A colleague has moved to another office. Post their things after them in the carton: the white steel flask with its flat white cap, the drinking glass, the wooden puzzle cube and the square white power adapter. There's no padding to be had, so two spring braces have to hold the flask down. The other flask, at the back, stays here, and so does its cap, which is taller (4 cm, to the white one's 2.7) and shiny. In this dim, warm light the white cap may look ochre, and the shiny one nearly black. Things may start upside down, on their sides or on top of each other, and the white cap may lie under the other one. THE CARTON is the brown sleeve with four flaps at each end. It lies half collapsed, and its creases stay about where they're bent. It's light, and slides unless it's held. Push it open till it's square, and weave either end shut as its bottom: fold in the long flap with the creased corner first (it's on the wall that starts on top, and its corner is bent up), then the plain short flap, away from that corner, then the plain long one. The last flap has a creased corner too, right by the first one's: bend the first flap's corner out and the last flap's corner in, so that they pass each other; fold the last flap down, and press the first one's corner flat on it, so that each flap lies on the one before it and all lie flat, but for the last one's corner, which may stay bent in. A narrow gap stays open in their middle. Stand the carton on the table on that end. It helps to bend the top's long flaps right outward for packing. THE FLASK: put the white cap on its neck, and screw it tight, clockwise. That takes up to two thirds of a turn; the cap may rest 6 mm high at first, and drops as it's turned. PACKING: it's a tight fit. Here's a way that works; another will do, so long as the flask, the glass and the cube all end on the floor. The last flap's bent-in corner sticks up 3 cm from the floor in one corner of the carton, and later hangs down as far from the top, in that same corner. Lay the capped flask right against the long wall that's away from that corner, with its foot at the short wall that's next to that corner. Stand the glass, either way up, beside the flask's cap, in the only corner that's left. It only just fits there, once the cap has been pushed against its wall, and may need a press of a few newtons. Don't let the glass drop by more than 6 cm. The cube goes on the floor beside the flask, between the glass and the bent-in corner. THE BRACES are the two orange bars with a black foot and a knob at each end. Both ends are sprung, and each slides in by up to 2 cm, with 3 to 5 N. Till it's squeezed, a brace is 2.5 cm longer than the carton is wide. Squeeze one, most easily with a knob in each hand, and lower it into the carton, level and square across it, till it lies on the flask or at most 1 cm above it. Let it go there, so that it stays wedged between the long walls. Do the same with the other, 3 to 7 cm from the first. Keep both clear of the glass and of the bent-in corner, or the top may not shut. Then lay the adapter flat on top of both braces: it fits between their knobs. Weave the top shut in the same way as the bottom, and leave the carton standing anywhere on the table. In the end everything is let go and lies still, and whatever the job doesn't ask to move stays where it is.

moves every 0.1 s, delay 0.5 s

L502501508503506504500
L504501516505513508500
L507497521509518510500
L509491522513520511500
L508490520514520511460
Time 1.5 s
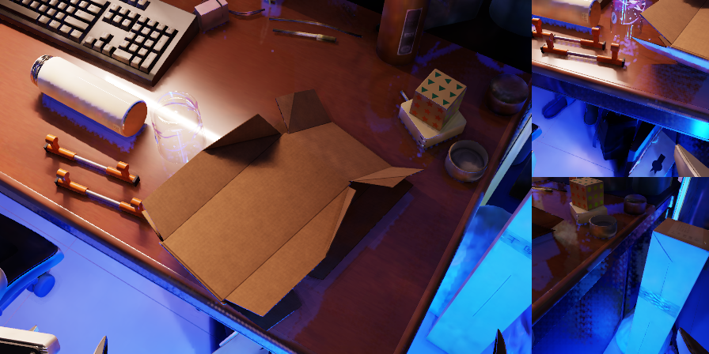C559 R579698311503526596600496498088 L439697313518533593598493484088

L507489519514520511460
L507490518514520512460
L506489518514520512467
L505490516514519512479
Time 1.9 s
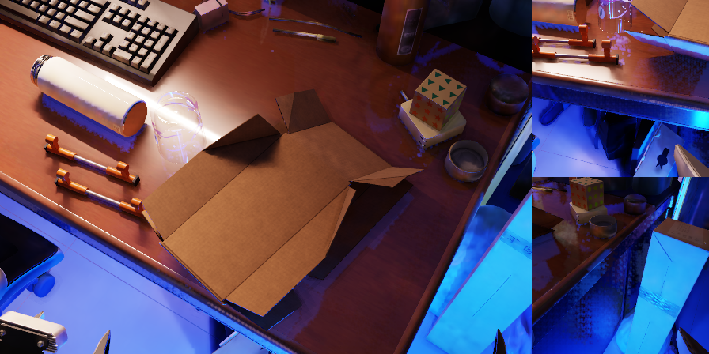C559 R579698311503526596600496498088 L440700318527534590596501471088

L505492514513519512491
L506495513513519512500
L505496513512519511500
L505497511511519511500
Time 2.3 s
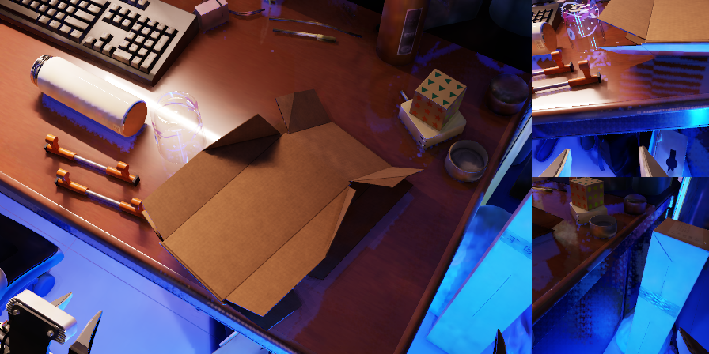C559 R579698311503526596600496498088 L442700324544529585585515450037

L505498510511519511500
L505501508509519510500
L505501508509519510500
L505502507508520510500
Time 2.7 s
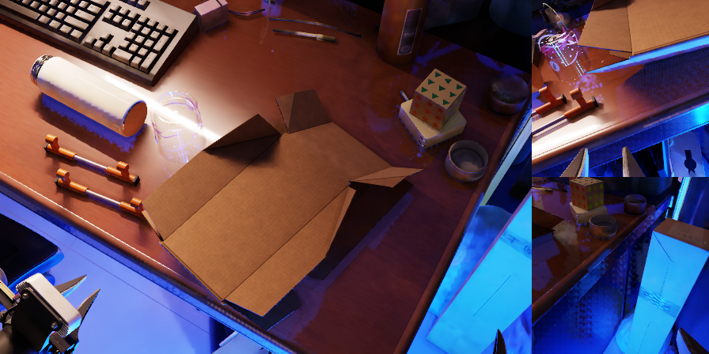C559 R579698311503526596600496498088 L443699330559524577569533436023

L505503506508520510500
L505503505508520509500
L505502505508520508500
L507501505508520508500
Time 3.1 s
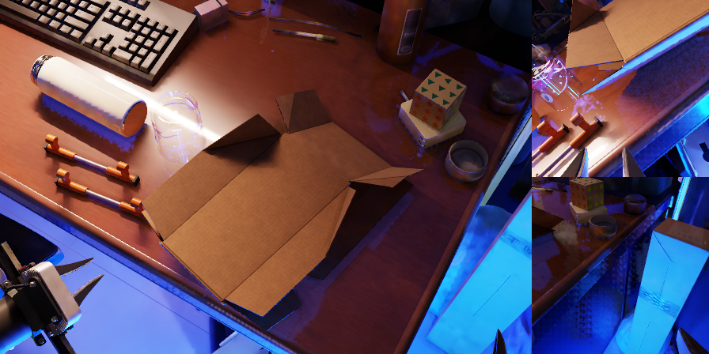C559 R579698311503526596600496498088 L445699335572524565548550428022

L508501505508520507500
L508500506508520507500
L508500507508520506500
L508500508508520507500
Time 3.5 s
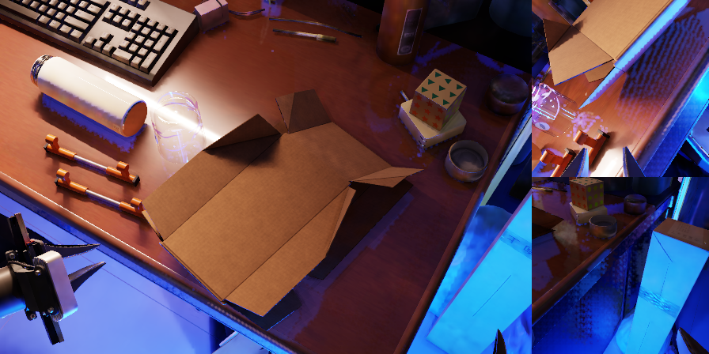C559 R579698311503526596600496498088 L445700339582528550523563426022

L507501510507519508500
L507501511506518507500
L507501510505516506500
L506501507503512504500
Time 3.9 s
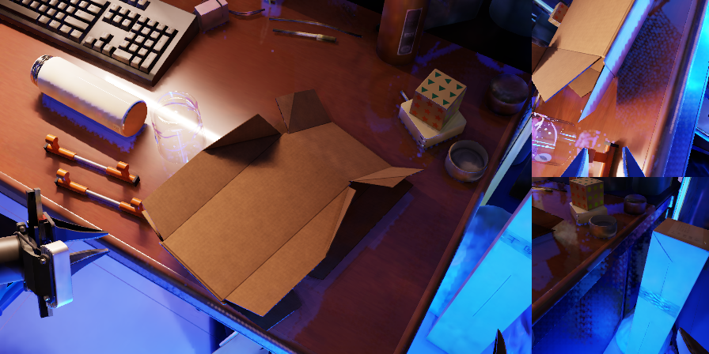C559 R579698311503526596600496498088 L446701344588534532498572431022

L505499505502510503500
L504499504500507502500
L504499503500506502500
L504499502500506502500
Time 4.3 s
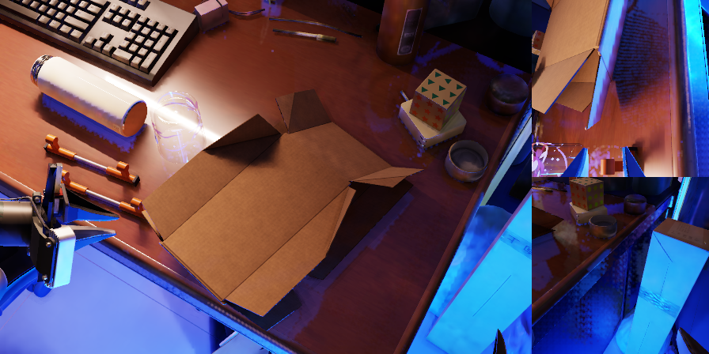C559 R579698311503526596600496498088 L448702350590540516475578443022

L504499502499506502500
L504499502499505501500
L504498501499504501500
L503498499
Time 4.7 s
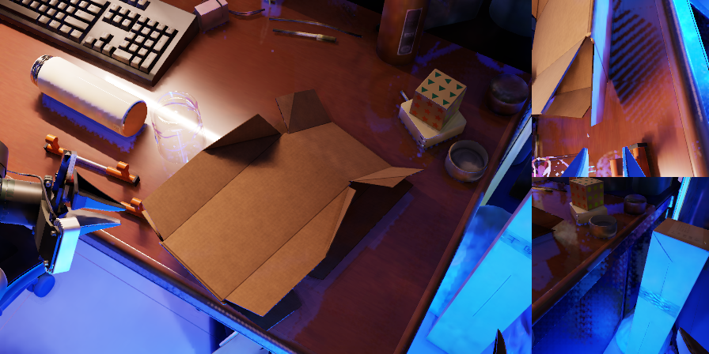C559 R579698311503526596600496498088 L449703354589544507464580452022

L502497497
L501498496497500499500
L501498496497500499500
L501498496497500499500
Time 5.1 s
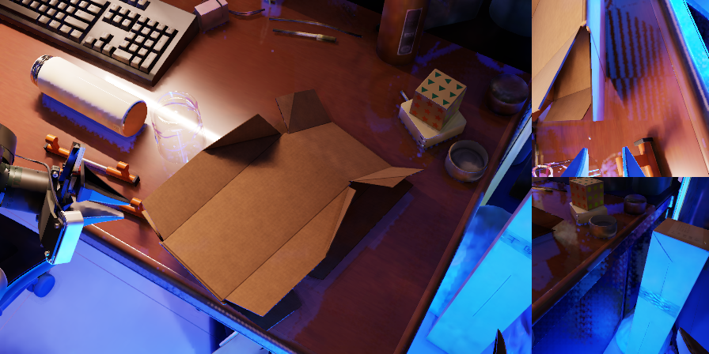C559 R579698311503526596600496498088 L450703356588547502458580457022

L501497496497500499500
L501497496497500499500
L501497497497500499500
L501498496497499499500
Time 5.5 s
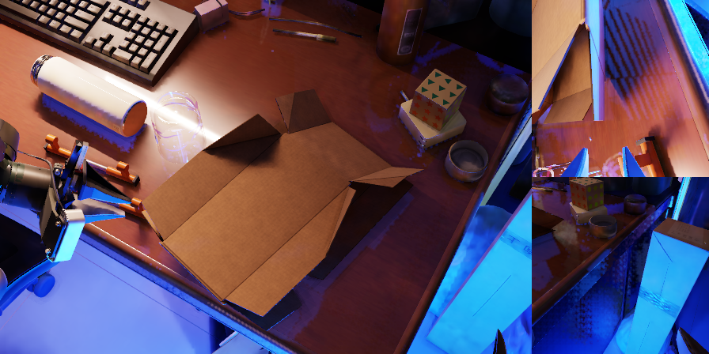C559 R579698311503526596600496498088 L450703357588548501457580458022

L502498496497499499500
L501497497
L501495498
L501495498
L501495497
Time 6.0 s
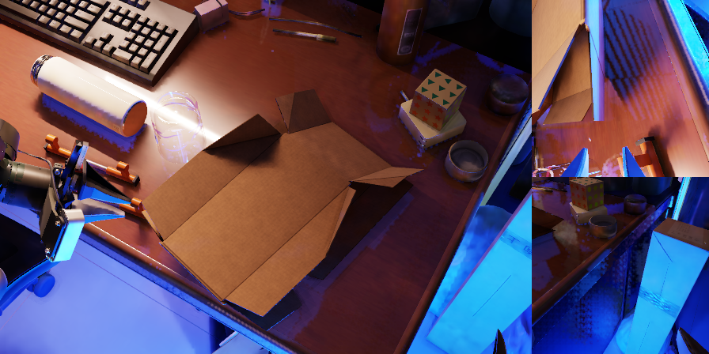C559 R579698311503526596600496498088 L450703357588548501457580458022

L501495497
L502495497
L501495497
L501495497
L502495497
L501495497
L501495497
L501495497
L501495497
L502495497
L501496498
L501497499
L501497499
L501497499
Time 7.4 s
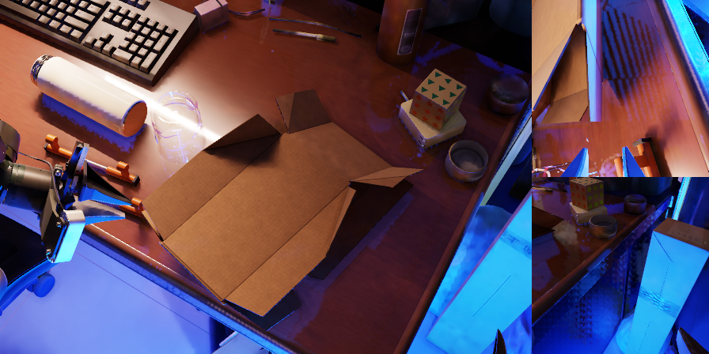C559 R579698311503526596600496498088 L450704356588548501457579457022

L512498498500500498500
L522499497500501497500
L519498499501501497500
L517500501501500497500
L514502501
L515503502
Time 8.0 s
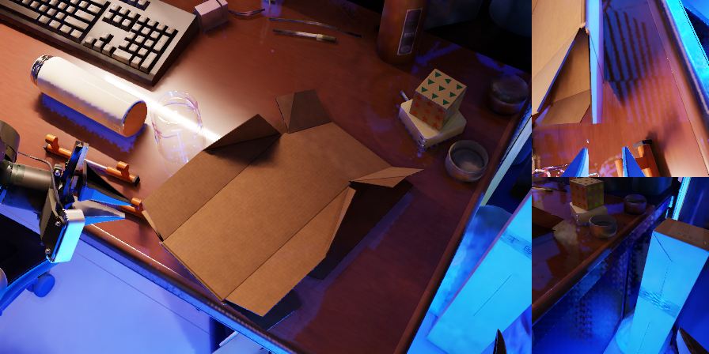C559 R579698311503526596600496498088 L451704356588548500457579456022

L511500502
L509499501
L508499501
L510499501
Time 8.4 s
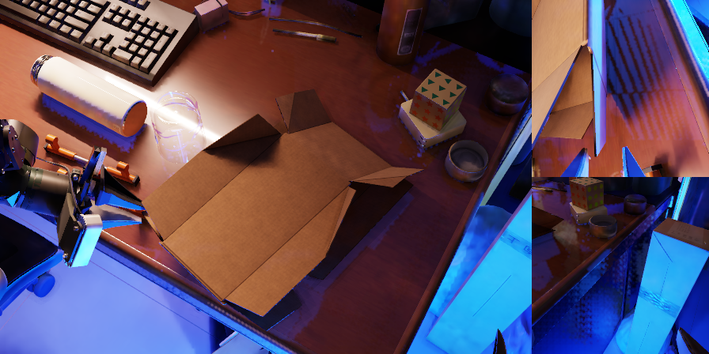C559 R579698311503526596600496498088 L457705355588547499457579457022

L510499501
L509499501
L509499501
L507498501
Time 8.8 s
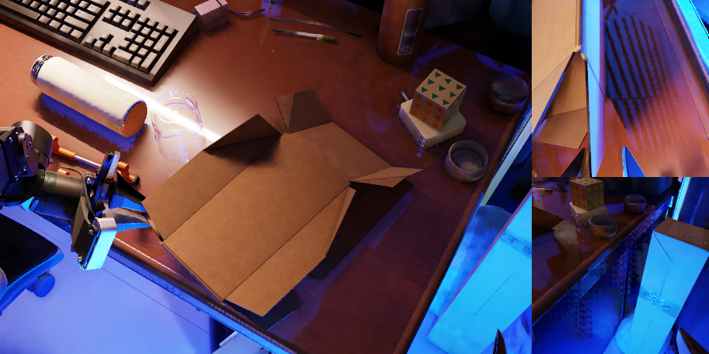C559 R579698311503526596600496498088 L460707355588547500457579457022

L505497501500499497478
L503496500500499497478
L502496500500500498490
hold
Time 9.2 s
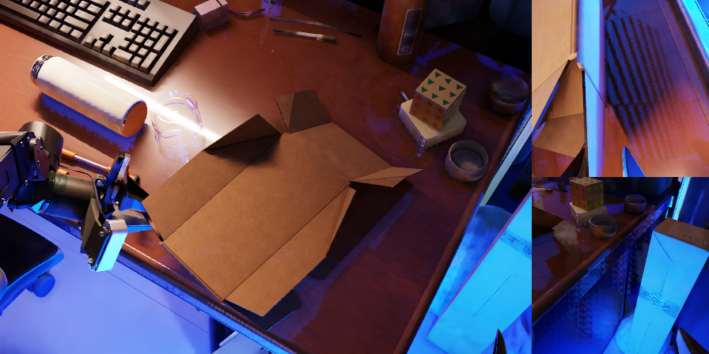C559 R579698311503526596600496498088 L463709355588548499457579457022

hold
hold
hold
hold
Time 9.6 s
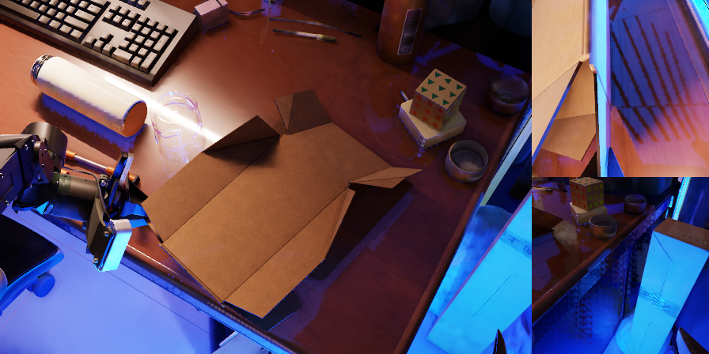C559 R579698311503526596600496498088 L465708355589546500459580457003

hold
hold
L502500492499497500498
L503500484499495500498
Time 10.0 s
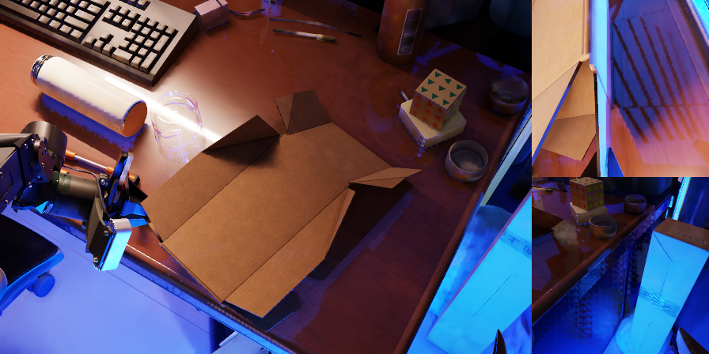C559 R579698311503526596600496498088 L465708355589546500459580457003

L502499481498493501498
L502499483499493501498
L502499483499492501498
L502500483499492501498
L505500480499490501498
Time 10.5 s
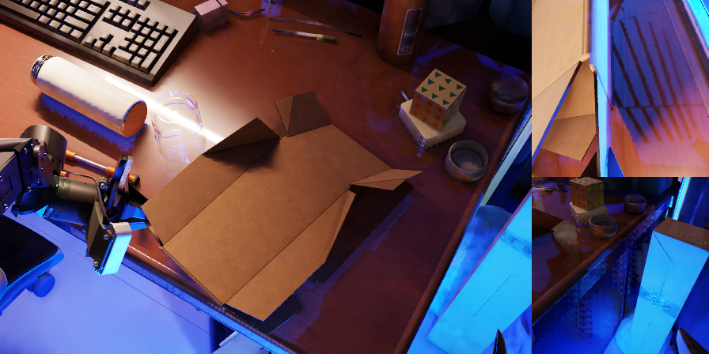C559 R579698311503526596600496498088 L465708353589545501460580456003

L507500477499489502498
L509500476498487502498
L510500476498485502498
L512500477498484502498
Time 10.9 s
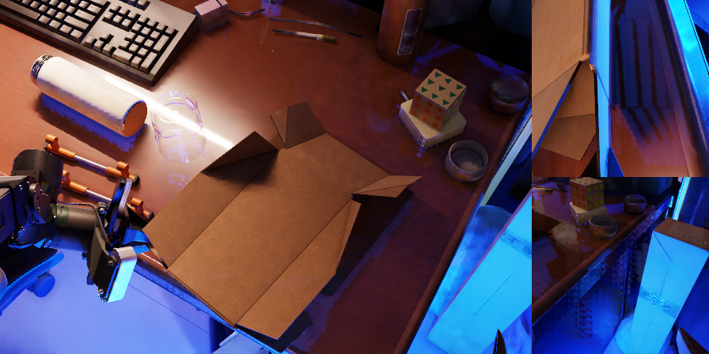C559 R579698311503526596600496498088 L466707345589546507463579451003

L514499479498483501498
L515499481497482501498
L516499483497481501498
L518499485497480501498
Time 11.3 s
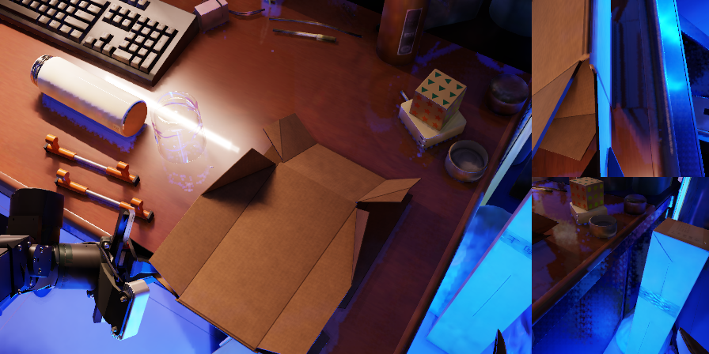C559 R579698311503526596600496498088 L469707334586547517468578445003

L519499487497478501498
L520499489497477500498
L521498491497477500498
L522498493497477499498
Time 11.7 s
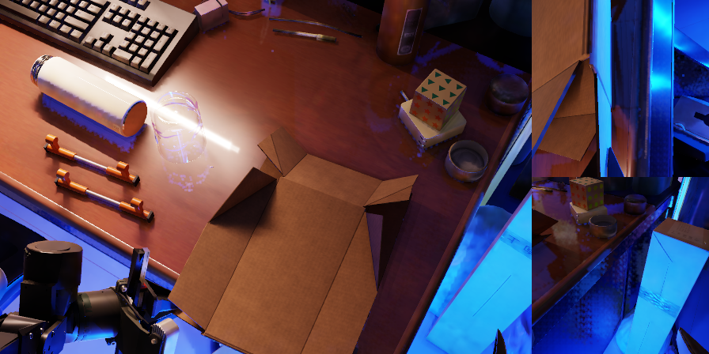C559 R579698311503526596600496498088 L476707322582549530476576439003

L523499494497477499498
L524499497497477499498
L525499499497477499498
L525499500497477498498
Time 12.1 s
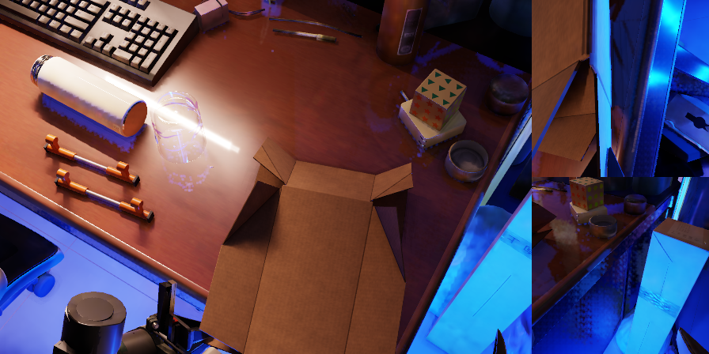C559 R579698311503526596600496498088 L486706314574552543488573433003

L526499502497478498498
L514499504498484498498
L511499504498486499498
L513499504499486499498
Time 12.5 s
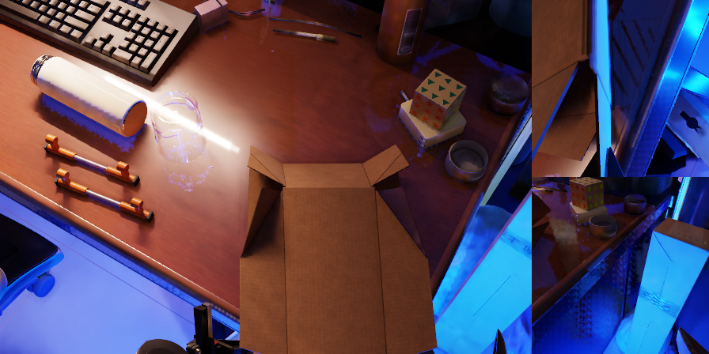C559 R579698311503526596600496498088 L497706310562554557502571430003

L515500504499486499498
L508500504499490498498
L506500504499492498498
L507500504499492499498
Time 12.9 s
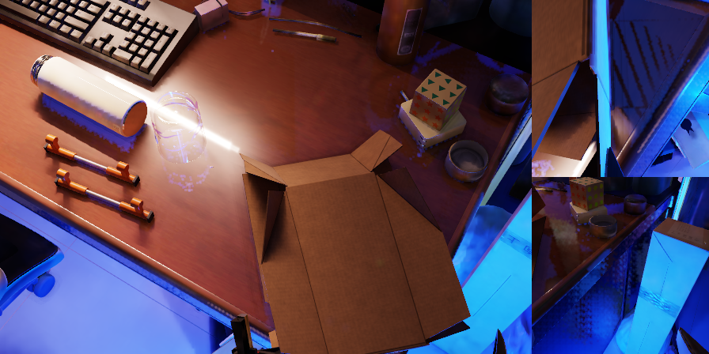C559 R579698311503526596600496498088 L507705309551556566516569429003

L508500504500492499498
L506500503500493499498
L505500503500494499498
L506500503500495499498
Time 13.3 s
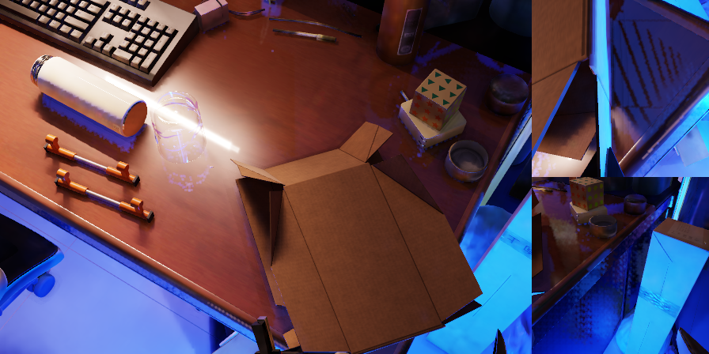C559 R579698311503526596600496498088 L512705310543557570524568431003

L506500503500495499498
L504500503500495499498
L502500502500497499498
hold
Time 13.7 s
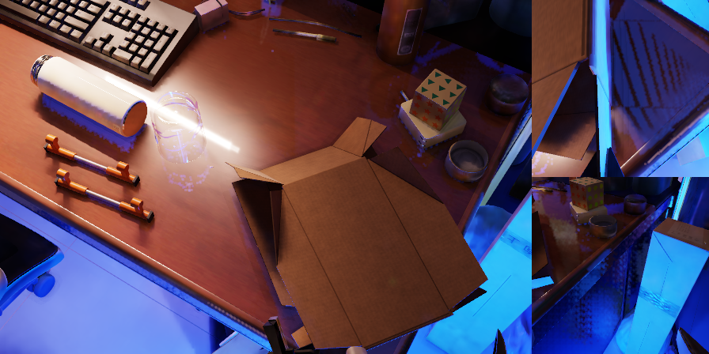C559 R579698311503526596600496498088 L515705310538557573529567432003

hold
hold
hold
L505497505495495496498
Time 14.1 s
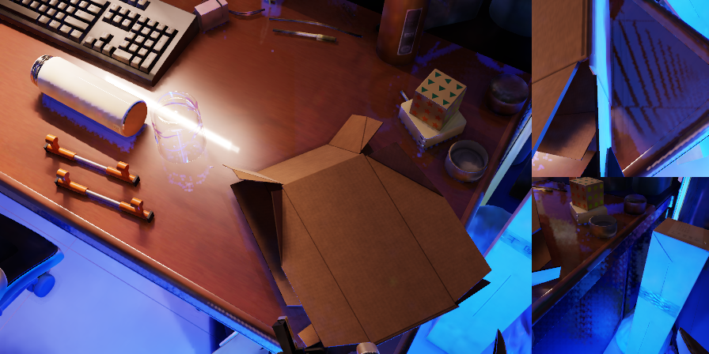C559 R579698311503526596600496498088 L517705311535557574532567433003

L511494508491492494498
R496489509498495499492 L511494509489491493498
R493477518495491497492 L509496508489492493498
R489464524497487497495 L507497507490493494498
R486462526498487497500 L506496508491493494498
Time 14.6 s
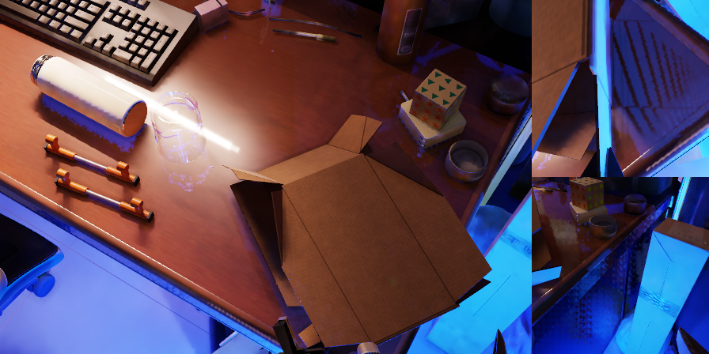C559 R579698311503526596600496498088 L518705311534558574533566433003

R484469526496486496500 L506496508491493493498
R485473524495487496500 L505497508491494493498
R483476524494487497500 L505497508490494493498
R481479525492488497500 L505497508490494493498
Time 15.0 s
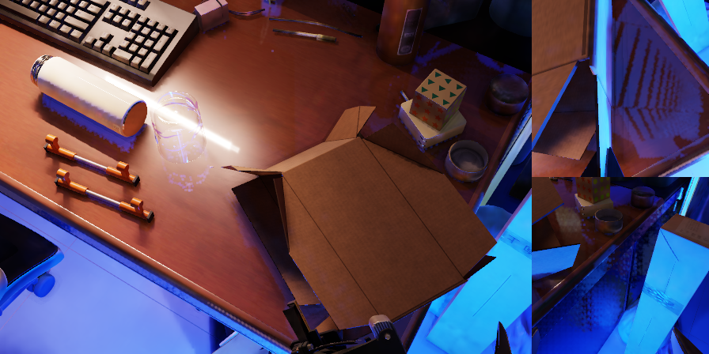C559 R578694315498533594600495504081 L522703314532564570544555429003

R481482523491489497500 L504497507491494493498
R480484523491489497500 L503498507491495493498
R478487524490489497500 L503498508491495492498
R478488522490489498500 L503498508491495492498
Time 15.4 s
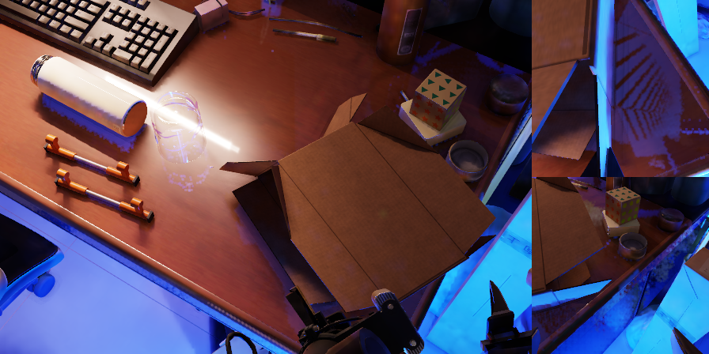C559 R573683325484539591598492520081 L525701317531569565553544428003

R477490521489490498500 L502498508491496492498
R475491522489490497500 L501498508491496492498
R476493520489490497500 L501498508491497492498
R475494520488490498500 L500499507491497492498
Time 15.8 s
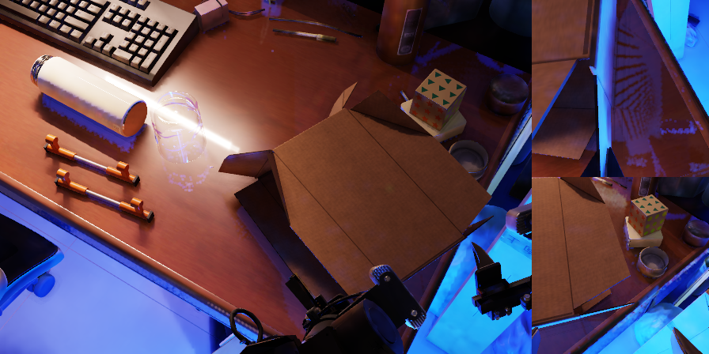C559 R567676335474550583594492534081 L526700319533574559561531427003

R472496520487490498500 L499499507491497491498
R472498518488491498500 L499499507492497491498
R472500516488492497500 L500499504495499494498
R471501517487492496500 L500499502498500497498
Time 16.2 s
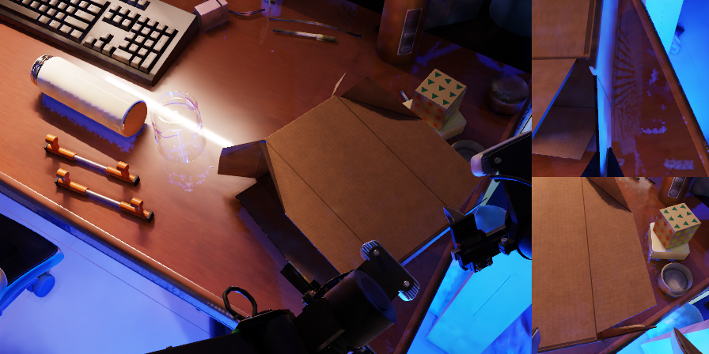C559 R559672345466561572589495546081 L527700322536577553568517428003

R472502515487492496500
R472508511487493494500 L501499501499500499528
R470510509487493493500 L501499500499500499528
R473511506488494493500 L501498501500500499521
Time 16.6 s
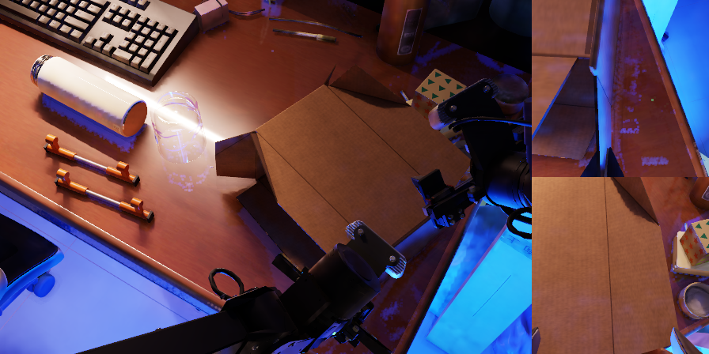C559 R549670355461571559583500556081 L526699325541578547572504430003

R478515499490495490500 L502495503
R479517494491495487500 L502495503
R484520491494496489500 L495484496
R492524489496497491500 L489472489
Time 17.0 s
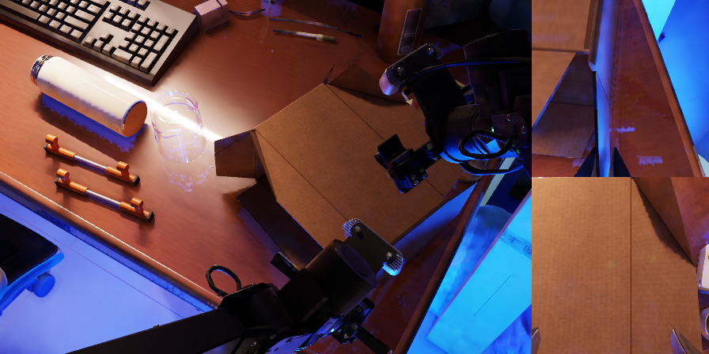C559 R538671363460580544578505563081 L526700325542579545572502430018

R499516493498499495500 L490472490
R501511497 L489472489
R500512497 L485472486
R501511497 L488473489
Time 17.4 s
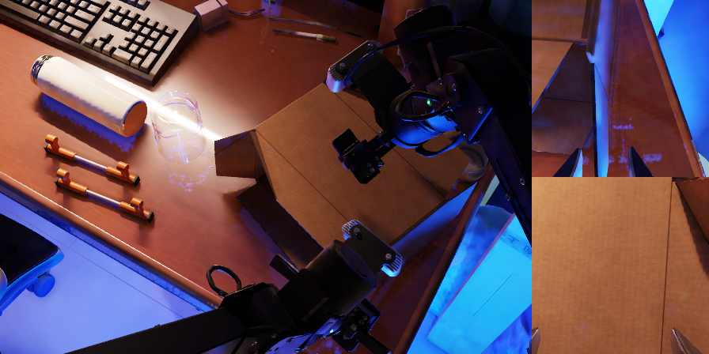C559 R528677365467589532573503568081 L526700324541580544572501431030

R503517493 L484483501501500498500
R506524489498500498500 L477493510500501498500
R508528486496500497500 L471491519499501497500
R510532484494500495500 L472487522499502496500
